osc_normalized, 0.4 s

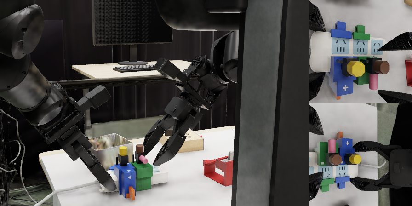R 199 59 71, 2 64 -77, 100 -3 0, 70. L 233 149 13, -1 -58 -82, -100 2 0, 69. Camera -599 405 400, 89 -40 -21, -41 -91 0

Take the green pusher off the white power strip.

[0.003, 0.096, -0.115, 0.000, 0.000, 0.000, -0.53, 0.000, 0.000, 0.000, 0.000, 0.000, 0.000, 0.39]
